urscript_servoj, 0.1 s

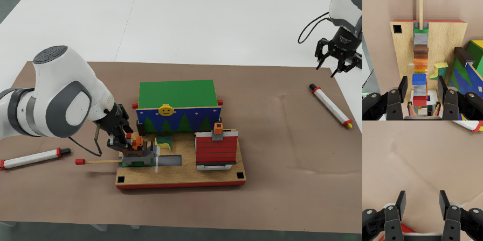R joints -1 13 -9 -88 3 100 36, 626 -495 263, 0 0 -100, -71 -70 1, 51. L joints -10 -31 -20 -144 -27 120 -106, 357 165 204, 3 -26 -97, 100 8 0, 53. Camera -2 -10 827, 57 2 -82, 4 -100 0
servoj([-0.0240, 0.2203, -0.1624, -1.5324, 0.0475, 1.7532, 0.6344]) # right
rq_move(107) # right
servoj([-0.1692, -0.5401, -0.3549, -2.5096, -0.4759, 2.0987, -1.8510]) # left
rq_move(101) # left

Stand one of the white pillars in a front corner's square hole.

rq_move(106) # right
servoj([-0.1664, -0.5667, -0.3354, -2.4874, -0.4672, 2.0445, -1.8574]) # left
rq_move(103) # left
